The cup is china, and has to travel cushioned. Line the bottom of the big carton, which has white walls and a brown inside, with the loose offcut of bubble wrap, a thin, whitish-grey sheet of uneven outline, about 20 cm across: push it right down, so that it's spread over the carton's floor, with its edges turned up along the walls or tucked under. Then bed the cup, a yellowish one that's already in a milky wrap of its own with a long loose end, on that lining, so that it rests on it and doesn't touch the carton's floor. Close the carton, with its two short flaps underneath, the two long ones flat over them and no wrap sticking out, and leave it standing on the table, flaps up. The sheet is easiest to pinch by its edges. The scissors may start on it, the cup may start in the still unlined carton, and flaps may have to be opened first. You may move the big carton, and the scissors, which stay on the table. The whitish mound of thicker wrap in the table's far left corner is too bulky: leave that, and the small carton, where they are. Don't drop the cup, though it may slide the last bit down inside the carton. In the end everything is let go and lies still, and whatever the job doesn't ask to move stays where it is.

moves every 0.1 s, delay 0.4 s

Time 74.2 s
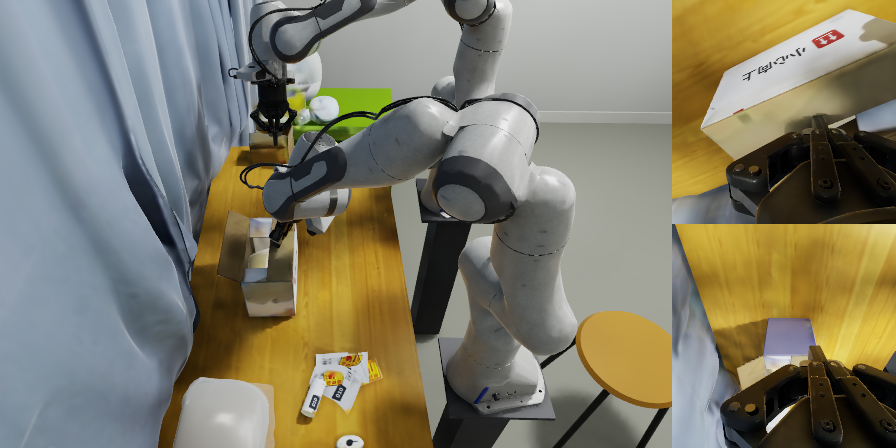C546 R455700513502594466600500504001e569603532 L458731448466594499464486408000e552607383

L420499508501503488500
L420516508501503489500
L421525509501502489500
L440539509501502492500
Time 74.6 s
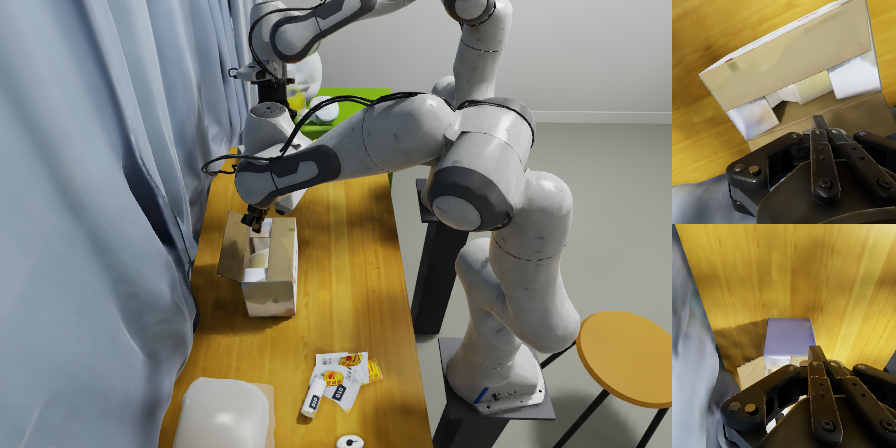C546 R455700513502594466600500504001e569603532 L448714446482598500464494407000e550607380

L457549509502502494500
L474551509502503496500
L484547507502503498500
L488529506e487516508
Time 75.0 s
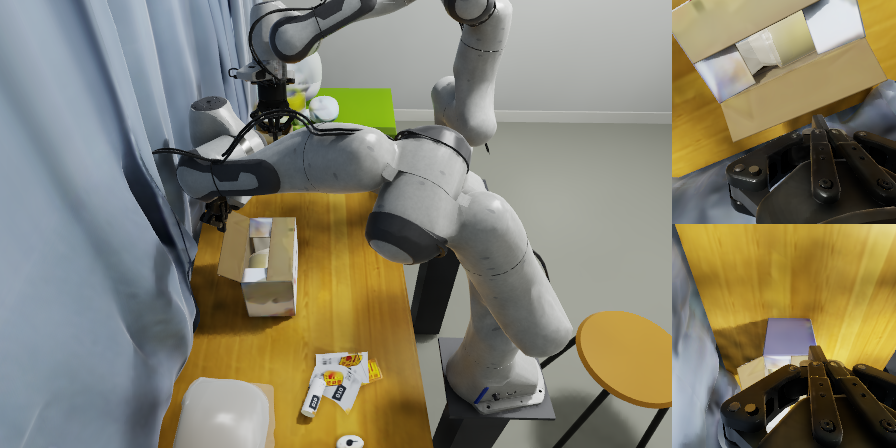C546 R455700513502594466600500504001e569603532 L427712445490599498463494407000e528620377

L489514506502502501500e494508507
L501497506
L514487508502502500500
L528479507503502498500
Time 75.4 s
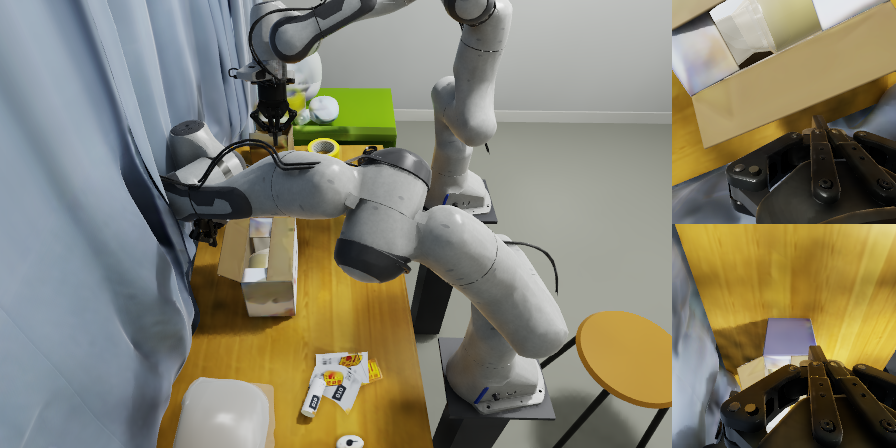C546 R455700513502594466600500504001e569603532 L419729446497600498462497407000e516633378

L541474504502502496500
L551477500501502494500
L558483496500502492500
L557499495500502492500
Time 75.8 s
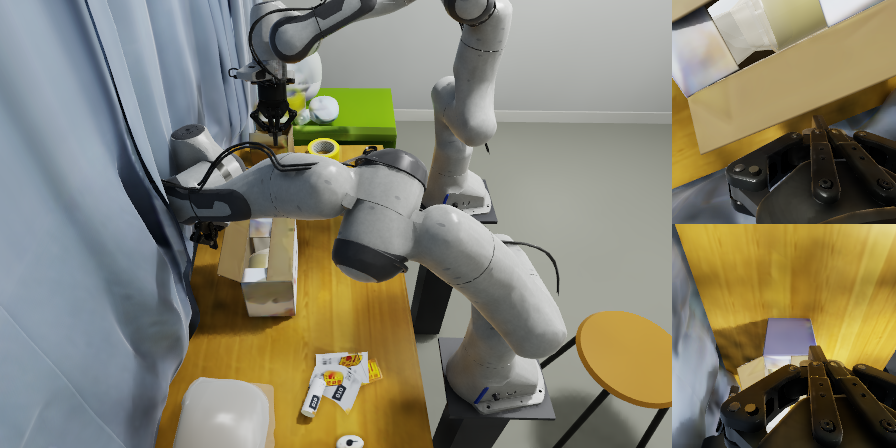C546 R455700513502594466600500504001e569603532 L419730446497600498462497407000e515634380

L554513494500501494500
L544521494501501496500
L536523496
L523520497e514488500
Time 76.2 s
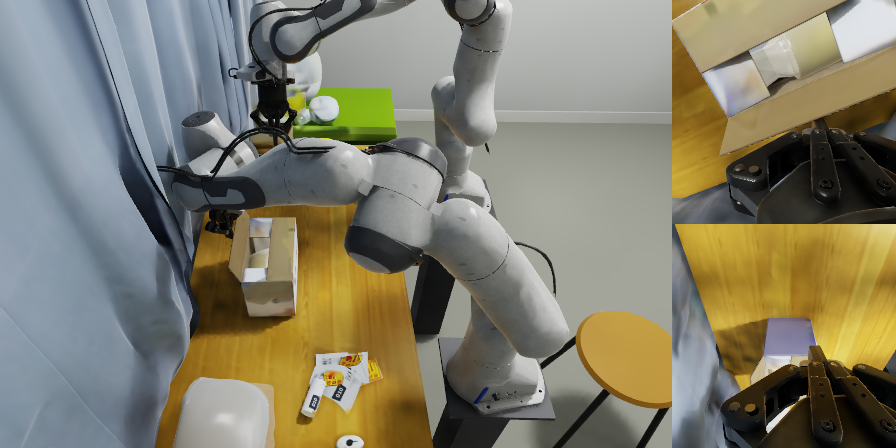C546 R455700513502594466600500504001e569603532 L431723450503600500462501408000e521627378

L514517498e510491502
L507514498
L503512499
L503511500
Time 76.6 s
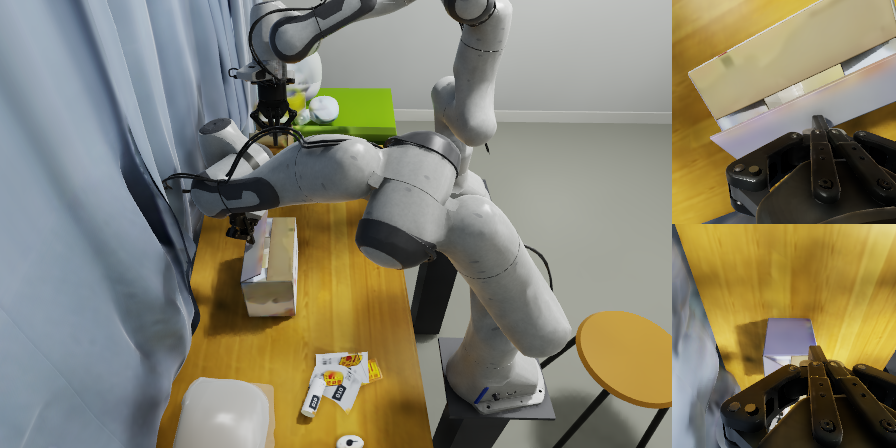C546 R455700513502594466600500504001e569603532 L443728449508600498460502408000e525623377

L503510500
L504497500
L505484500
L514464495502500502500
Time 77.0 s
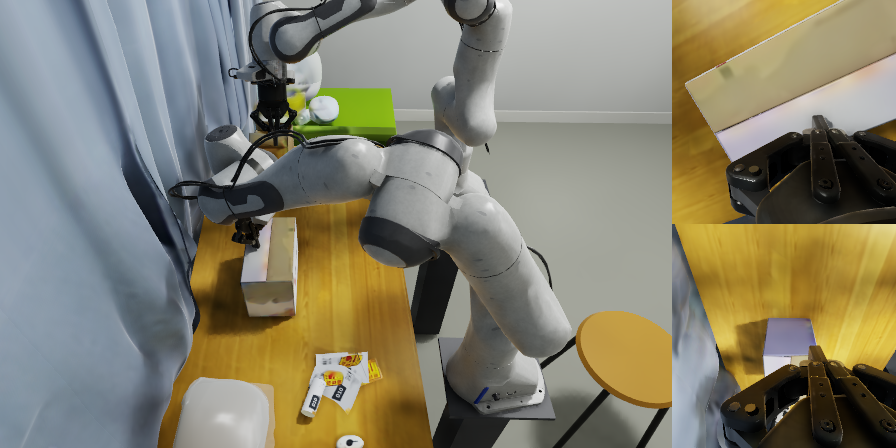C546 R455700513502594466600500504001e569603532 L446732448508600499460502408000e526622377

L521446488502502504500
L537443472503505507500
L551449457502508511500
L557462447501508513500
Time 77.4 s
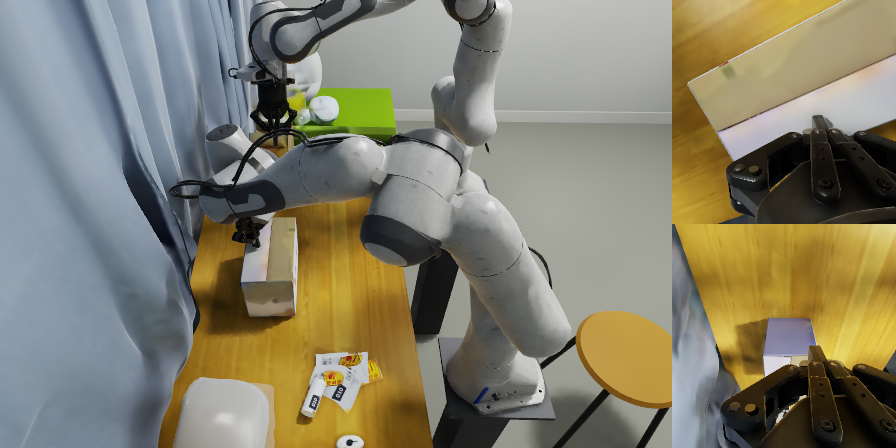C546 R455700513502594466600500504001e569603532 L446730449508600500461503408000e528620377

L545481448497506514500
L543481441495505518500
L543474440495505521500
L547468439498506522500
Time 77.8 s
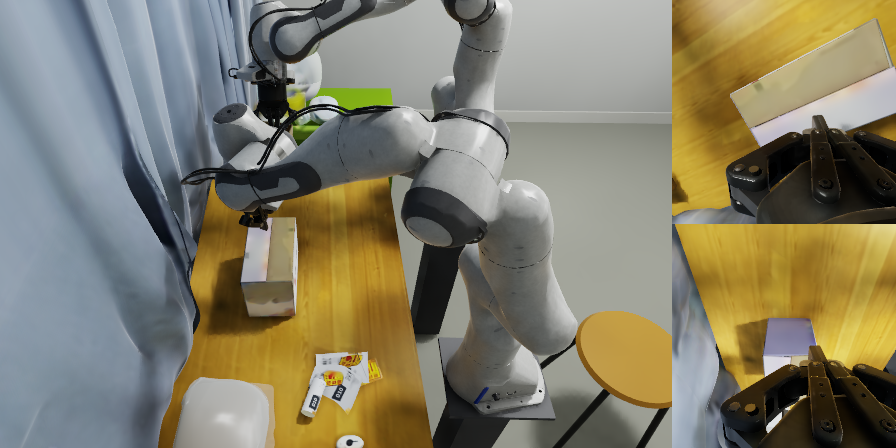C546 R455700513502594466600500504001e569603532 L452715448507599508458510410000e541611377

L542467444499505521500e624521532
L538470452499504519500
L526482467500503513500
L515492480500502508500
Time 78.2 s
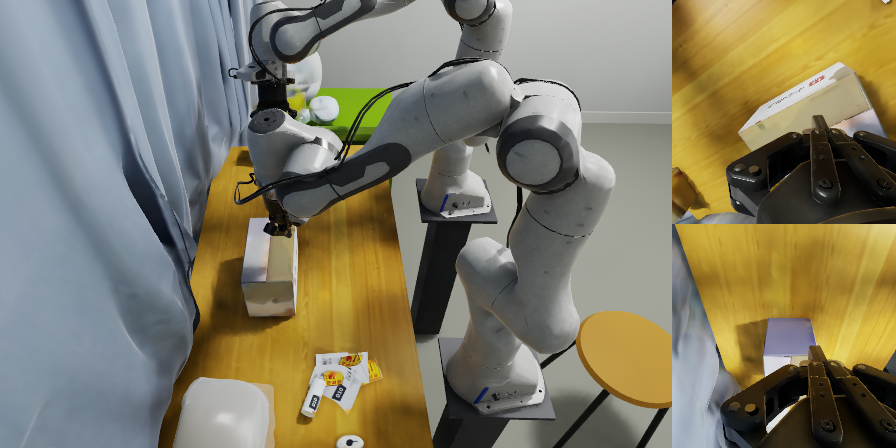C546 R455700513502594466600500504001e569603532 L470709436500599511450510414000e577604394

L507499488500501505500
L502502493
L499502495
L498502496
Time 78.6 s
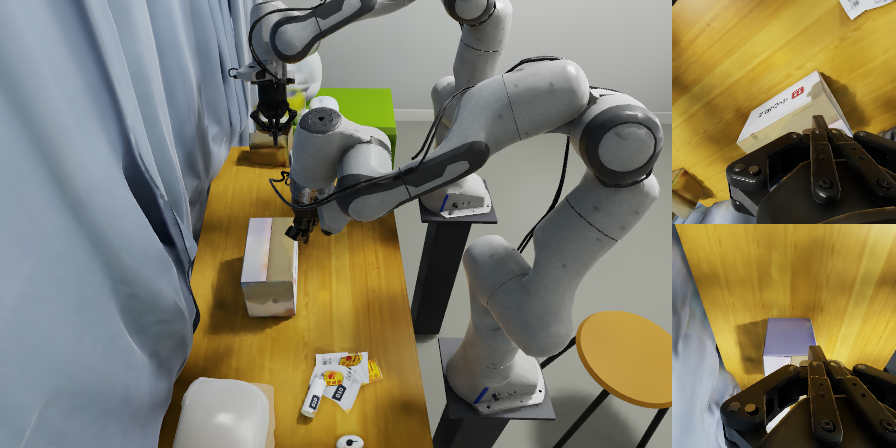C546 R455700513502594466600500504001e569603532 L479701425487598511446502416000e603608400

L498501497
L498501498
L498500499
hold
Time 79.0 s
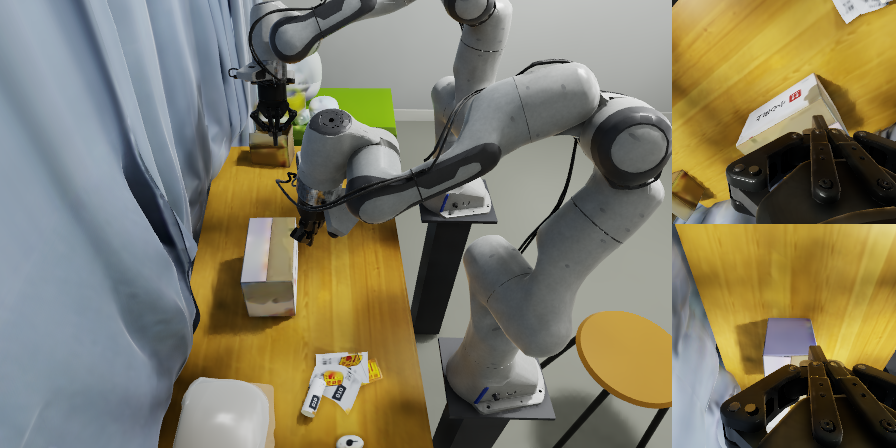C546 R455700513502594466600500504001e569603532 L481700423484598510446500416000e608610400

hold
hold
hold
hold
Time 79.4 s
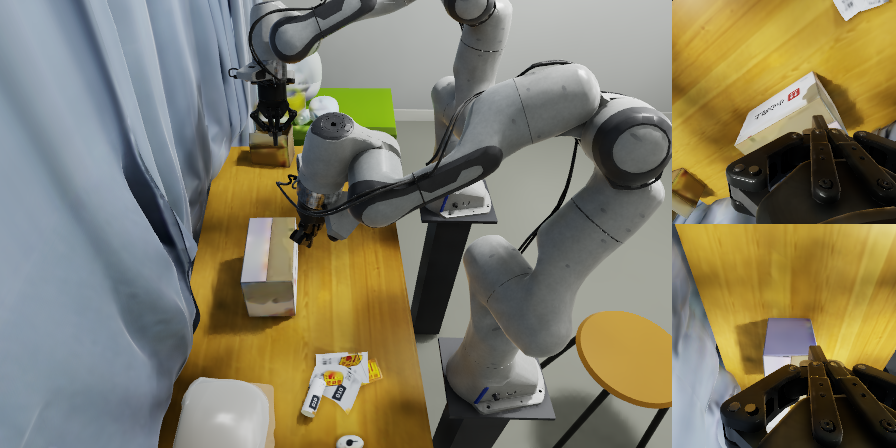C546 R455700513502594466600500504001e569603532 L481700422483598511445500416000e608610400

R500500500500500501540 L500501501500500499540
R500500500500500501540 L500500501500500499540
R500500500500500500540 L500501500500500499540
R501500500500500500540 L500501500500500499540
R501500500500500500540 L500500500500500499540
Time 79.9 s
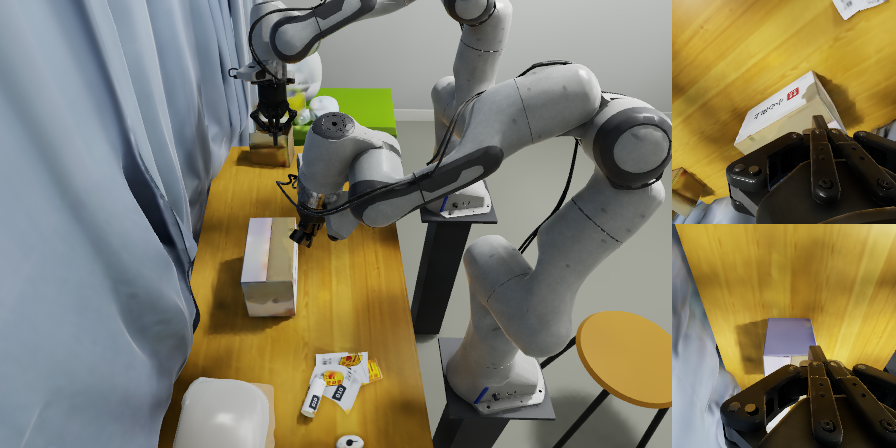C546 R455700513502594466600500504003e569603532 L480700422482598511445500416001e608610401

R501500500500500500540 L500500500500500499540
R501500500500500500540 L500500500500500499540
R501500500500500500540 L500500500500500499540
R501500500500500500531 L500500501500500499532
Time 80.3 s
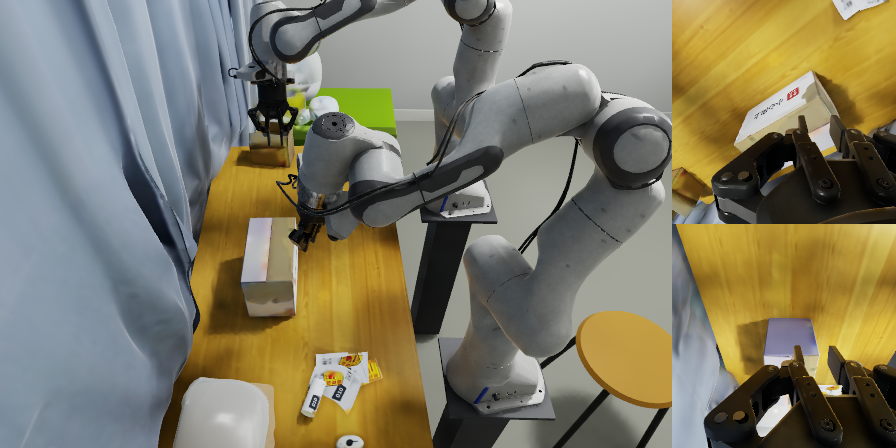C546 R455700513501594466600500504035e569603532 L480700422482598511445500416033e608610401

R501500500500500500522 L500500500500500499524
R501500500500500500514 L500500500500500499515
R501501500500500500505 L500500500500500500506
hold
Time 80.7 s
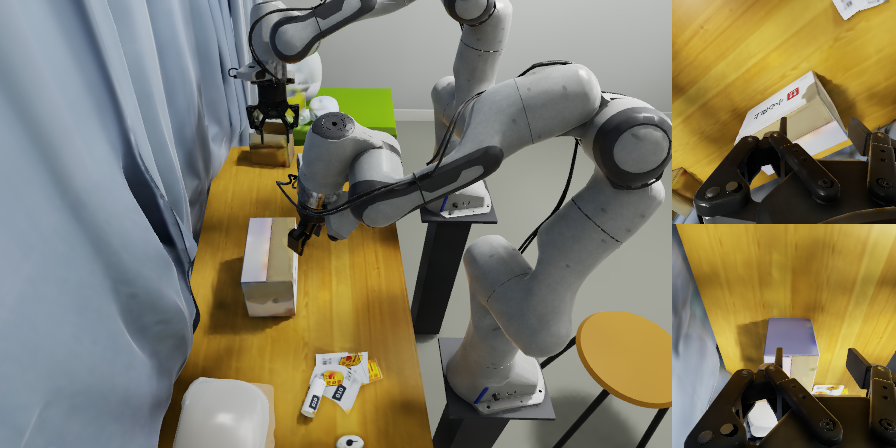C546 R455700513501594466600500504070e569603532 L480700422482598511445500416068e608610401

hold
hold
hold
hold
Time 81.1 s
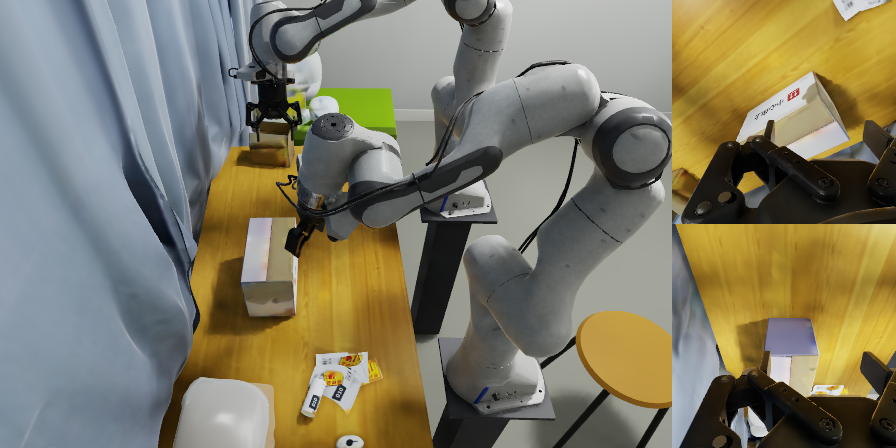C546 R455700513501594466600500504088e569603532 L481701422483598511445500416087e608610400

hold
hold
hold
hold
